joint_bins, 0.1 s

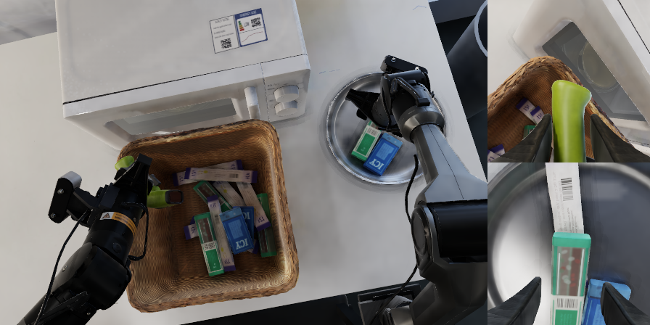R joints -8 114 -74 -5 50 35, 385 -348 54, 8 -8 -99, -63 -78 1, 51. L joints -43 80 -66 37 55 -114, 309 116 256, 67 -3 -74, 57 -62 54, 31. Camera 158 -104 889, 22 6 -97, -16 -98 -10

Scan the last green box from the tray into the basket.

128 130 129 128 124 128 129 128 128 128 128 128 128 0
